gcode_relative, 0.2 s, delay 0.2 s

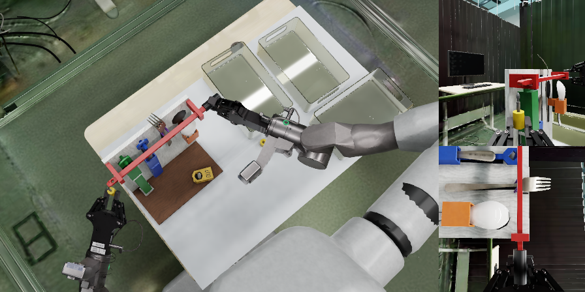R 419 -206 303, 90 43 -1, 1 1 100, 18. L 414 99 243, 55 -76 35, -81 -58 1, 15. Camera 109 34 1206, 23 -20 -95, -64 -77 0

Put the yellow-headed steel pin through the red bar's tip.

T1 G91 G1 X0.3 Y3.8 Z0.0 A0.0 B0.0 C0.0 S0.0
T2 G91 G1 X0.0 Y0.0 Z0.0 A0.0 B0.0 C0.0 S0.0
